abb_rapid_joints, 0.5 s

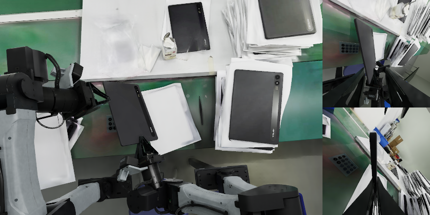R joints 89 87 31 21 71 -12, 166 65 135, 95 24 -18, 30 -64 71, 5. L joints 5 89 96 -92 33 -12, 280 163 252, 12 -55 -83, 24 -80 56, 45. Camera 145 1 766, 20 -2 -98, -8 -100 0
T_ROB_R: MoveAbsJ [88.6,87.1,31.4,20.8,71.2,-12.4], vmax, fine, tool0;
T_ROB_R: g_MoveTo 5.2;
T_ROB_L: MoveAbsJ [5.3,89.5,96.2,-92.0,33.5,-12.0], vmax, fine, tool0;
T_ROB_L: g_MoveTo 45.3;

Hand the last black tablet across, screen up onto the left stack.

T_ROB_R: MoveAbsJ [88.5,85.8,33.0,27.3,74.6,-11.1], vmax, fine, tool0;
T_ROB_R: g_MoveTo 0.0;
T_ROB_L: g_MoveTo 45.2;
